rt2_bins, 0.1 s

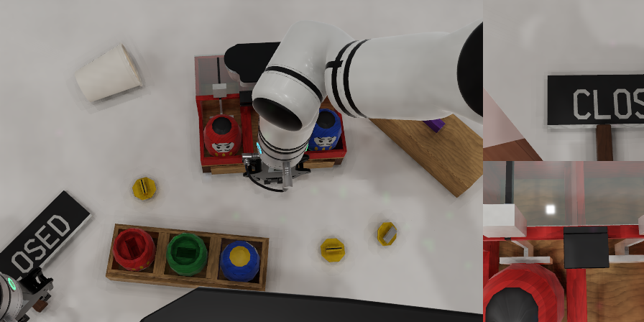R 362 -47 24, 10 0 -100, -2 -100 0, 12. L 205 279 58, 9 9 -99, 71 -71 0, 29. Camera 105 21 764, 36 -3 -93, -8 -100 0

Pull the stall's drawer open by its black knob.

0 126 128 128 128 128 128 255 128 128 128 128 128 128 136
